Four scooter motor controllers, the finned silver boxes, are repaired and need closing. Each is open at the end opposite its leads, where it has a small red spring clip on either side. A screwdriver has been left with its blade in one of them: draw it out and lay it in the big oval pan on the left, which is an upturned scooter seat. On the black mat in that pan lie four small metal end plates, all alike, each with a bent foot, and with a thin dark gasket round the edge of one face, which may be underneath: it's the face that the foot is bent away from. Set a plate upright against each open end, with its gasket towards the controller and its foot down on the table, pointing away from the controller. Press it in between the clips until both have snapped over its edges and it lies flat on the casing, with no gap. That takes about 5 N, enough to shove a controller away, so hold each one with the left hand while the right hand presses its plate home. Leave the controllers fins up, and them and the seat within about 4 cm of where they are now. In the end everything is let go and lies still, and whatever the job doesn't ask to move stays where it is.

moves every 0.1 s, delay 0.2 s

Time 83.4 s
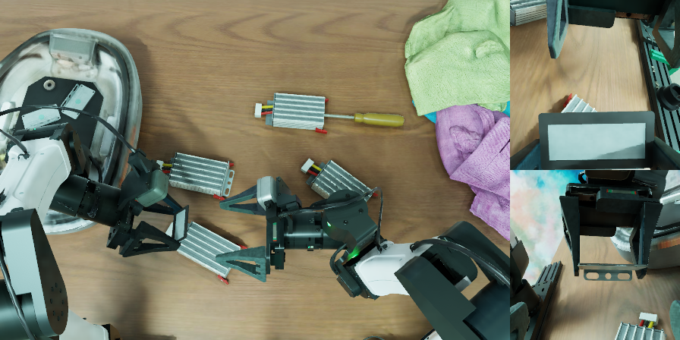C571 R487688288400505501503534594089 L473692289586547482503459409064

L512494495506501494500
L510494496506500495500
L508495497505500496500
L507495498504500497500
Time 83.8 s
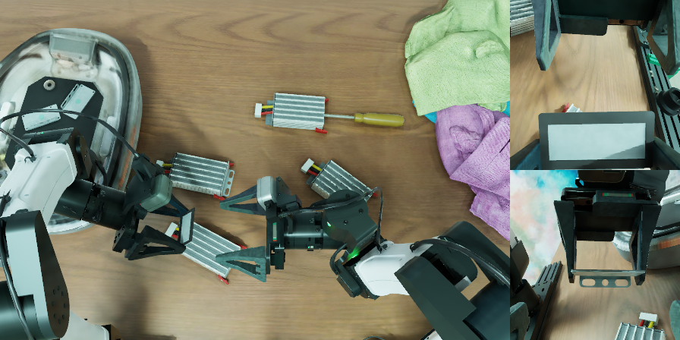C571 R487688288400505501503534594089 L475692288588544482500462407064

L506495498503500497500
L506495498503500497500
L505495498503500497500
L504496498503500498500
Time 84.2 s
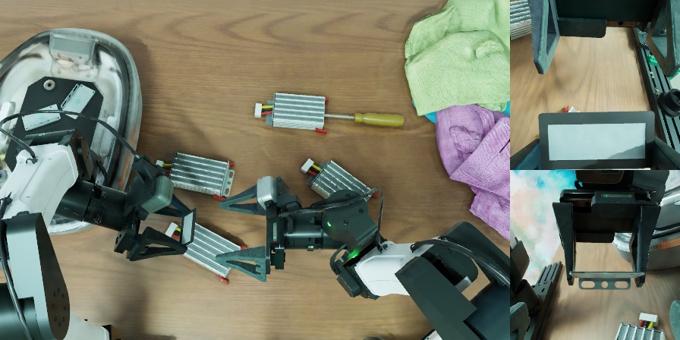C571 R487688288400504501503534594089 L476692288588544482499463407064

L503498499
hold
hold
hold
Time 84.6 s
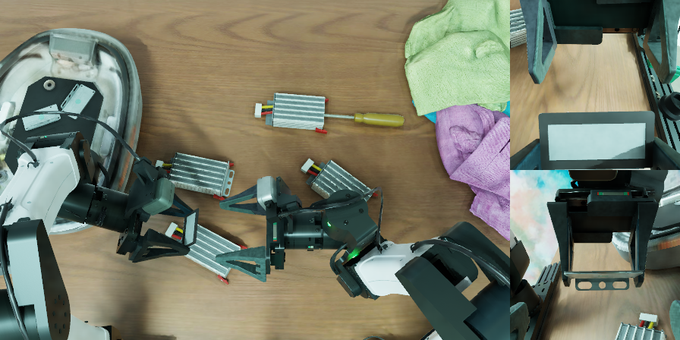C571 R487688288400504501503534594089 L477691287589542483499466406064

hold
R499499503
R499498504
R492497506500499499500
R486497508
R481494508
R481494508
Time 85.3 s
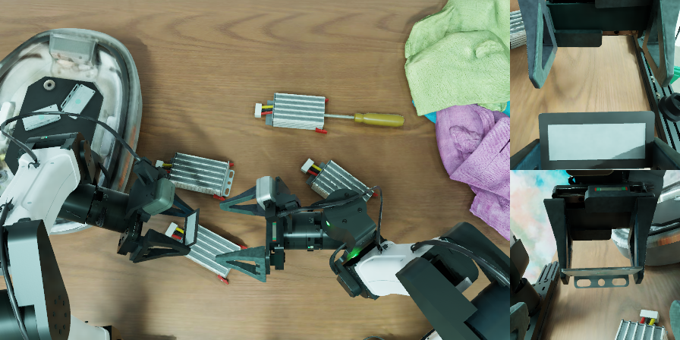C571 R486689288400506500503536593089 L477691287589542484498466406064

R483500508
R485503510
R486504511499503499500
R486504511499503499500
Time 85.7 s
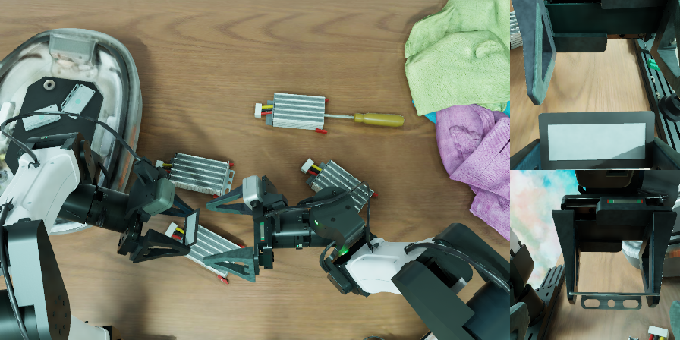C571 R482687287400504497499534594089 L477691287589542484498466406064

R486504511499503499500
R488504511
R490504511
R492504510
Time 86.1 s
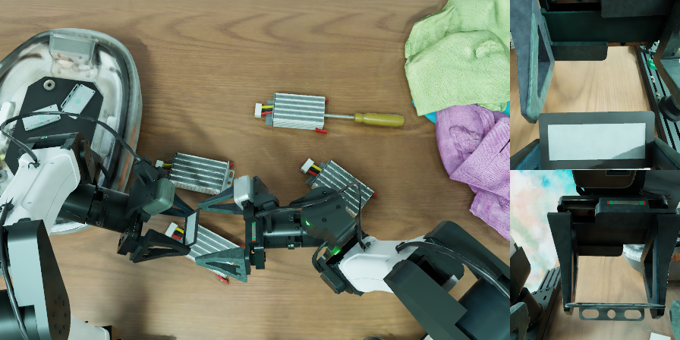C571 R479687287400504498499533594089 L477691287589542484498466406064

R493504510
R494504510
R494504510
R494504509
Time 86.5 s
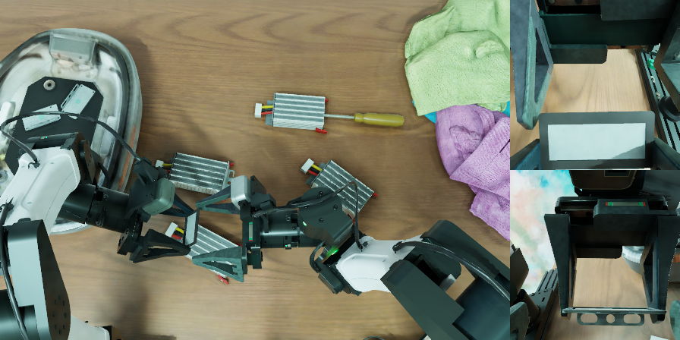C571 R478687287400504498500533594089 L477691287589542484498466406064

R496503507
R498501504
R499501502
hold
